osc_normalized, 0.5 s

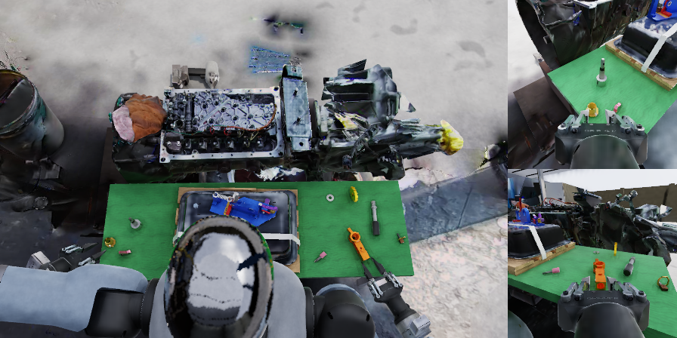R 186 -396 515, 85 45 -27, 47 -88 1, 33. L 174 428 540, 56 -39 -73, -59 -81 -1, 33. Camera -28 -38 1726, 38 1 -92, 6 -100 1

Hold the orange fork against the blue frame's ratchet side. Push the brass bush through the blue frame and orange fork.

[0.005, -0.005, -0.055, 0.010, 0.000, -0.028, 0.33, 0.014, 0.002, -0.086, -0.020, -0.011, 0.053, 0.35]
